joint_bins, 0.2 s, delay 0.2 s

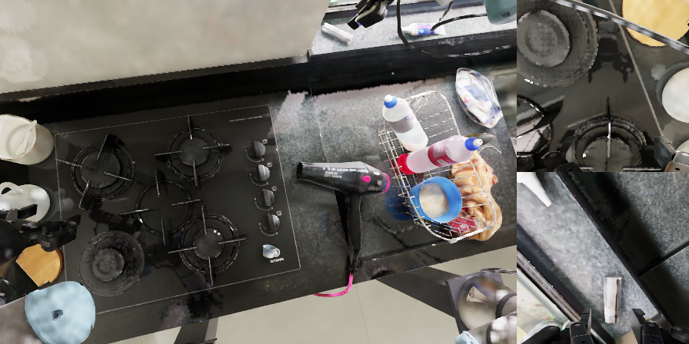R joints 95 -54 68 -115 -78 -47, 761 -141 180, 18 23 -96, -81 59 -1, 47. L joints 102 -90 131 -147 -102 35, 439 572 109, 31 -14 -94, 42 91 0, 84. Camera 377 215 671, 13 -12 -98, -19 -98 10

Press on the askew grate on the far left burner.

128 128 128 128 128 128 135 128 128 128 128 128 128 244
